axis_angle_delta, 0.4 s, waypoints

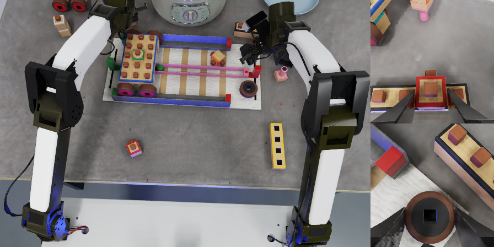R 539 -206 20, 39 31 -87, 62 -78 0, 51. L 630 207 59, 66 27 -70, 39 -92 0, 31. Camera -2 -28 795, 35 2 -94, 3 -100 -1

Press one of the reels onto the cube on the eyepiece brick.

right position: -0.7 -0.1 2.0; rotation: -0.99 0.10 0.08 0.3; gripper: 1.0
left position: -0.7 0.1 1.9; rotation: -0.03 1.00 0.09 0.2; gripper: 0.0
